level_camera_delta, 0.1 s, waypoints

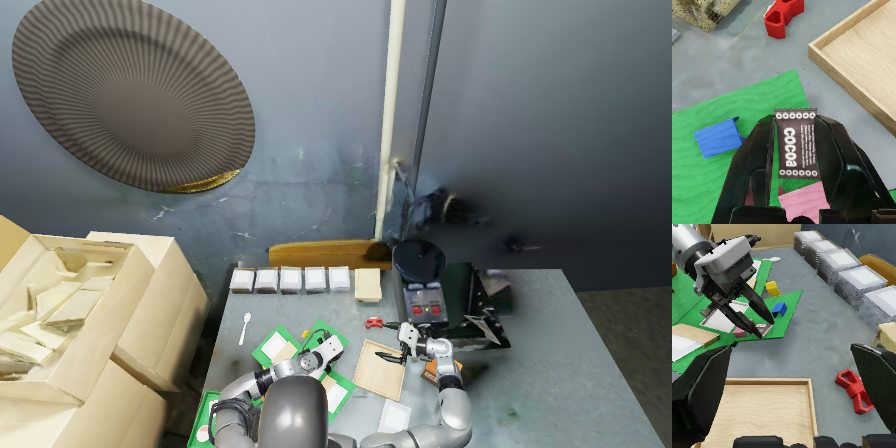R 147 911 355, -88 35 32, 34 -2 94, 81. L 19 1013 364, 62 59 51, 53 16 -83, 24. Camera 1071, 1 75 66, 100 -1 0

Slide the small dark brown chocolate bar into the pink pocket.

R502501500500501500501 L500503494495488497476
